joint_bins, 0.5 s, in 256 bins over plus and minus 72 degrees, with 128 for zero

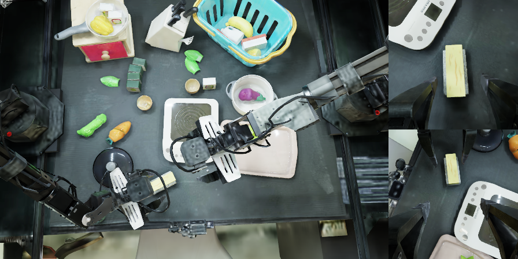R joints 19 7 20 1 23 0, -164 2 142, -21 60 -77, 94 33 0, 67. L joints -51 19 30 -115 -50 57, -207 107 34, 28 -66 -70, -92 -39 0, 60. Camera -263 3 881, 24 -1 -97, -6 -100 -1

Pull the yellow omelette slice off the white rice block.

128 128 128 128 128 128 252 128 131 128 131 129 124 226
